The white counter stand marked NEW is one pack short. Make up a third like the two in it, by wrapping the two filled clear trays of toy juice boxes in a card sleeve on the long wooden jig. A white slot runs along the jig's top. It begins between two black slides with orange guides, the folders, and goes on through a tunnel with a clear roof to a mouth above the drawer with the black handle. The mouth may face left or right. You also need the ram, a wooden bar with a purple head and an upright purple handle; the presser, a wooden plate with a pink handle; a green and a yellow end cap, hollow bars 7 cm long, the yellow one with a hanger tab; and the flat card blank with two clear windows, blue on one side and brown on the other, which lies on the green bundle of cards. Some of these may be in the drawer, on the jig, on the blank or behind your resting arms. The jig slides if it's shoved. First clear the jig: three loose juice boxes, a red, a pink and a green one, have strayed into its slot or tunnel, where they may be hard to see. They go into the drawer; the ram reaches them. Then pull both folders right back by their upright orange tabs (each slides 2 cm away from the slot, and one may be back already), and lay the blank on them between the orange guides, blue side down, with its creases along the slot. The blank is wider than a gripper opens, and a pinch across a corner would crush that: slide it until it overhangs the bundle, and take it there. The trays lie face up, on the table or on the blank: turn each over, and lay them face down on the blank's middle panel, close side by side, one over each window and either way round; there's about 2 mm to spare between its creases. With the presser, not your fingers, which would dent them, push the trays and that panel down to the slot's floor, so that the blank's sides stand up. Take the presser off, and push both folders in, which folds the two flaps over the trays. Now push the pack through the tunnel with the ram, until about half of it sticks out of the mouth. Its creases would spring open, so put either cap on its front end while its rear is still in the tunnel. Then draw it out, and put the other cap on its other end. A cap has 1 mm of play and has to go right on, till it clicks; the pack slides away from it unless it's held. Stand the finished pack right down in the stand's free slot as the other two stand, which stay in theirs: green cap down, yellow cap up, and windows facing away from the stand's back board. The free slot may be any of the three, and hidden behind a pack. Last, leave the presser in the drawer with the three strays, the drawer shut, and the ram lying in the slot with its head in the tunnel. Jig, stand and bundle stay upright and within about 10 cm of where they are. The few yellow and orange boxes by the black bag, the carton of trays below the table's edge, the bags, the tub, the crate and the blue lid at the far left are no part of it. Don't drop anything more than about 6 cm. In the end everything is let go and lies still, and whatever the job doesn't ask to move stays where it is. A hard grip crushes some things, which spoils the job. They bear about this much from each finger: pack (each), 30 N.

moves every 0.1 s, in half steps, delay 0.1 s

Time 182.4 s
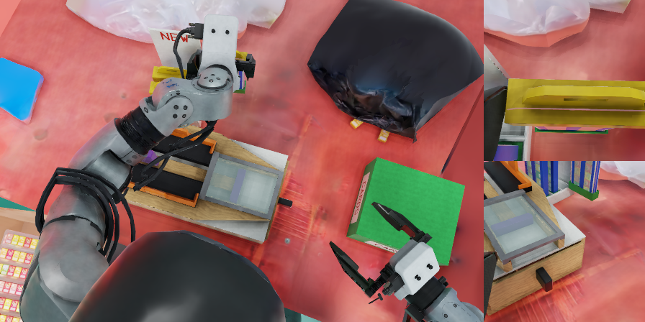C576 R543647263437525574576500565081e566608193 L496659337508566574599500489074e455631279

hold
hold
L492498501497502499490
L481496506494502496490
L466498506491502495490
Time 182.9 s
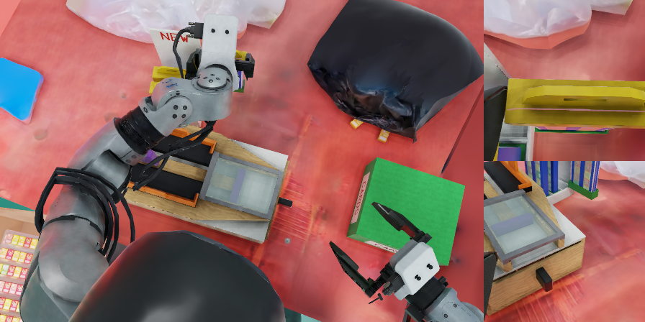C576 R543647263437525574576500565081e566608193 L495658337508566574599501489074e454631279

L457500506491500495490
L451504504495500498490
L453502503
L451500504
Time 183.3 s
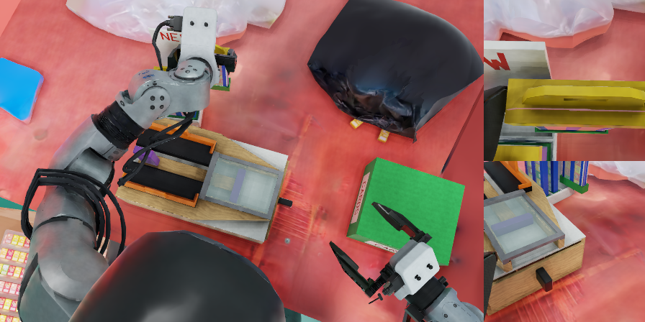C576 R543647263437525574576500565081e566608193 L486658339508568572599500488074e447629279

L456500504
L470500502
L475500502
L475500502
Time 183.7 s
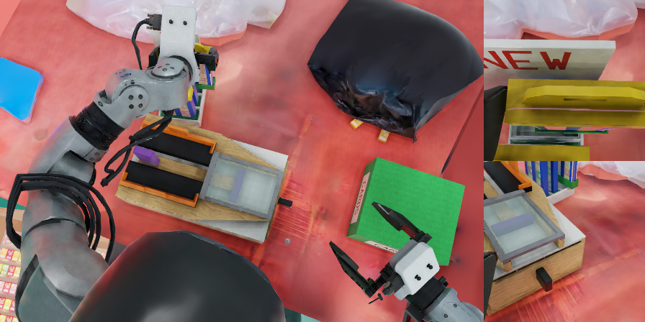C576 R543647263437525574576500565081e566608193 L481658339509568572599500488074e443628278

L470500502
L477500501
L483500501
L486500502
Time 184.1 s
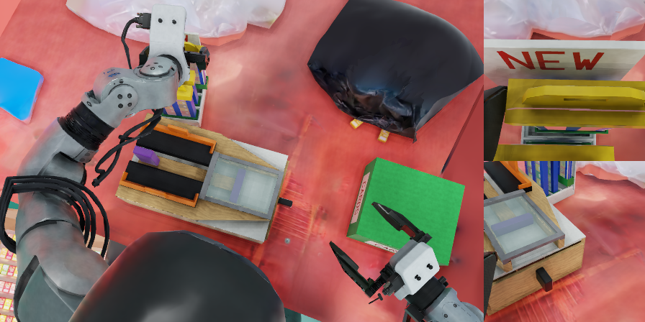C576 R543647263437525574576500565081e566608193 L477658340509568572599500488074e440628277

L483500501
L481502502
L481502502e495506493
L485500500e498506494
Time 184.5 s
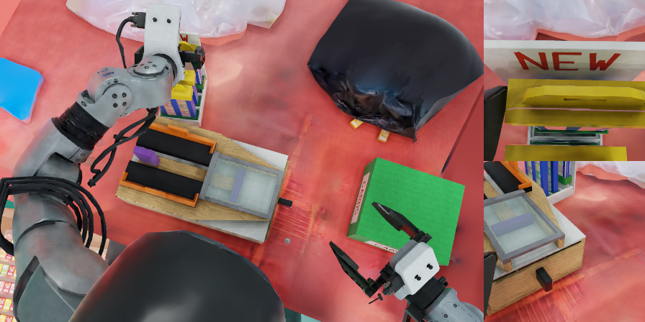C576 R543647263437525574576500565081e566608193 L475658340510569572599499487074e439627276

L486498502
L488498503
L490500502
L492502501
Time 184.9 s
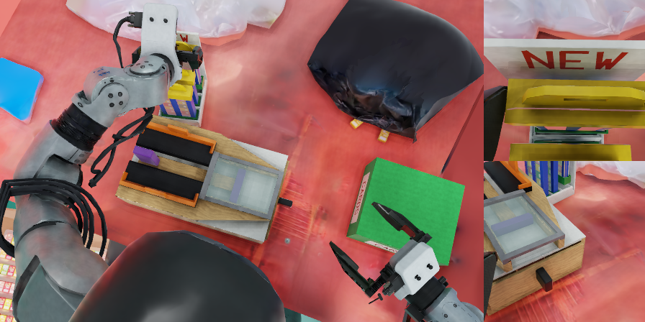C576 R543647263437525574576500565081e566608193 L475658340510569572599499487074e439628276

L490502502
L490502502
L492502501
L494500501
hold
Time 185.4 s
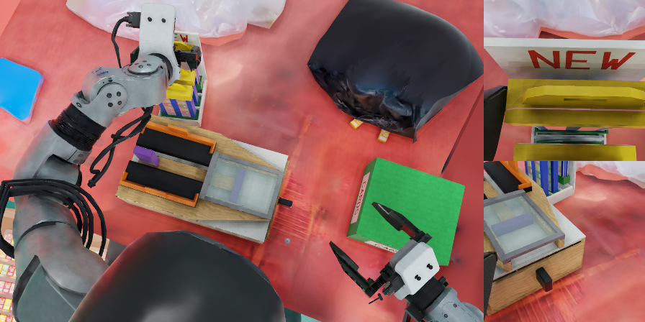C576 R543647263437525574576500565081e566608193 L474658340510569572599499488074e439628276

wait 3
L502504499
L504508498
L504514498
L504520498
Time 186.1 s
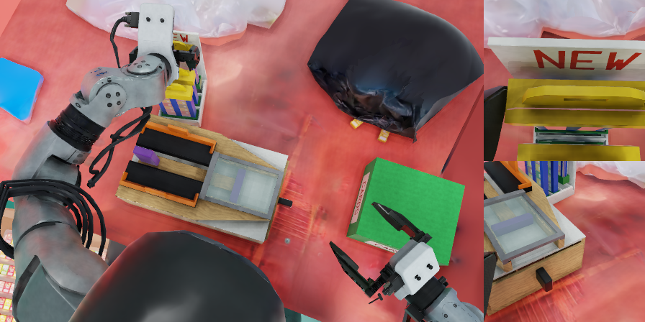C576 R543647263437525574576500565081e566608193 L473659340509569572599498488074e438628275

L504522498
L504520498
L504518498
L504518498
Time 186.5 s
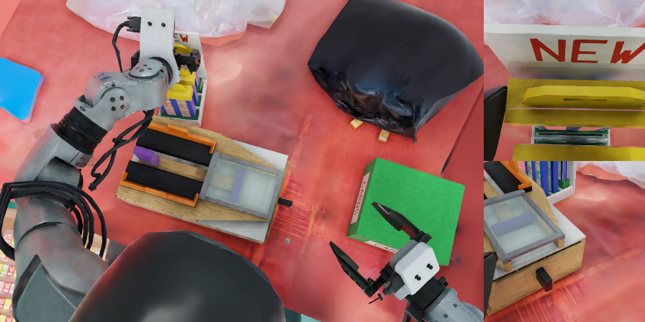C576 R543647263437525574576500565081e566608193 L473662340509569572599498489074e439629275

L504518498
L504516498
L504514498
L504510498
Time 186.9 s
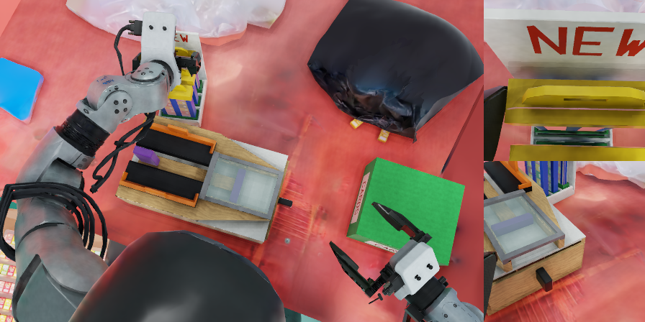C576 R543647263437525574576500565081e566608193 L473664340509569572599498489074e439630274

L504506498
L503504497
L504504498
L504504498
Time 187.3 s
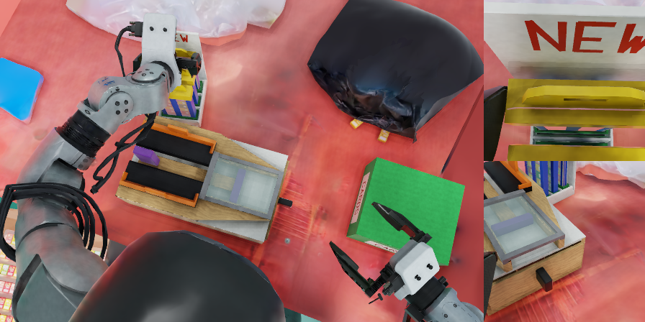C576 R543647263437525574576500565081e566608193 L473665340509569572599498489074e439630274

hold
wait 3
L500502500
L500504500
L500506500
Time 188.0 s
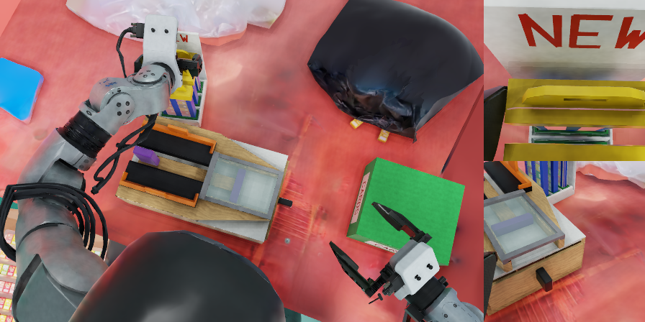C576 R543647263437525574576500565081e566608193 L474665340510569572599499488074e439630274

L500506500
L499506498
L499504498
L499502498500500500514
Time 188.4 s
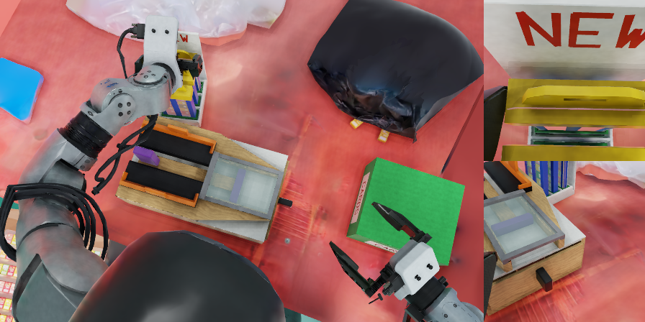C576 R543647263437525574576500565081e566608193 L474666340510569572599499488074e439631274

L499502498500500500508
L499502498500500500506
L499504498
hold
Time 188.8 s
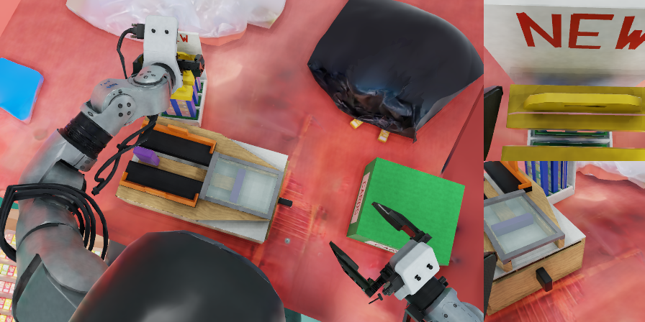C576 R543647263437525574576500565081e566608193 L474666340510569572599498488080e439631274

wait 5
L500500500
L500498500
L500488500
L500478500
L503470501
L501466502
L501444487
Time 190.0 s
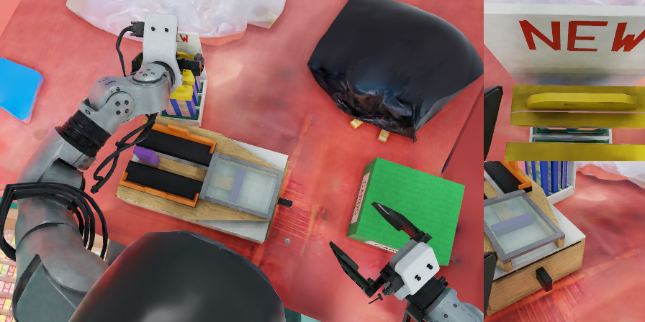C576 R543647263437525574576500565081e566608193 L474663340509569572599499488080e439630274

L496422471
L480414465
L463420464
L458434474e473486488
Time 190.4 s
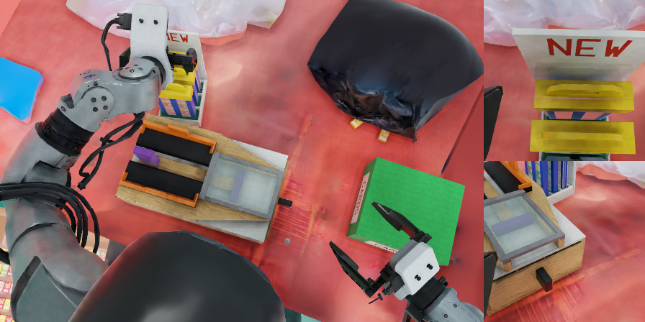C576 R543647263437525574576500565081e566608193 L470652336508569572599500489080e435627274

L465446485e484494489
L478468494
L486482497
L497492499
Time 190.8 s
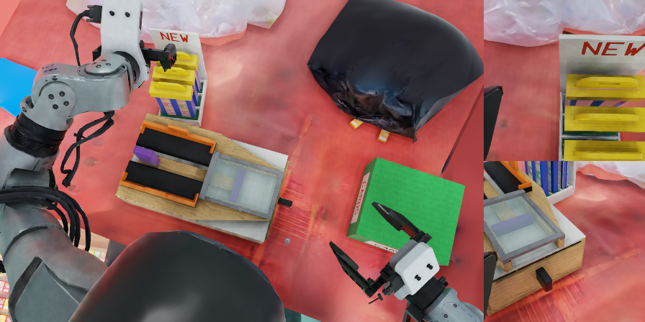C576 R543647263437525574576500565081e566608193 L465644333510569572599499488080e431625272

L497494499
L498496501
L498496501
hold
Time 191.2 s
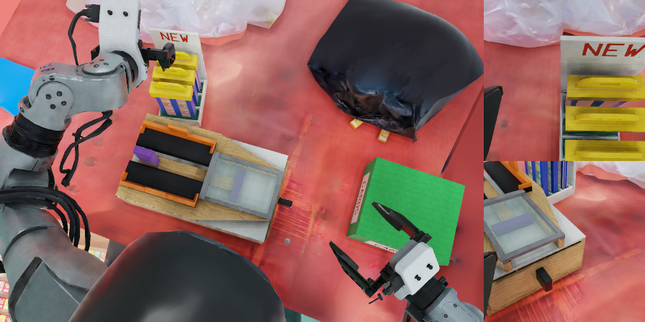C576 R543647263437525574576500565081e566608193 L465644333510568572599498488080e431625272

hold
hold
hold
hold
